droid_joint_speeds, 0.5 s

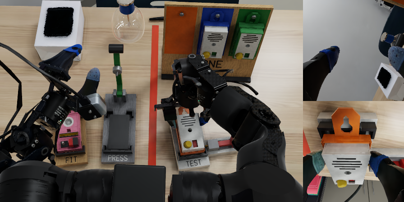R joints 50 11 -69 42 62 -20 -81, 286 -92 50, -25 -3 -97, 16 -99 -1, 60. L joints 9 -62 26 120 23 19 7, 316 129 311, 90 -43 2, -14 -33 -93, 71. Camera -99 -8 1012, 42 1 -91, 2 -100 0

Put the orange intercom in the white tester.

[-0.01, -0.08, 0.00, -0.17, 0.00, 0.08, 0.08, 0.79, 0.00, 0.00, 0.00, 0.00, 0.00, 0.00, 0.00, 0.22]
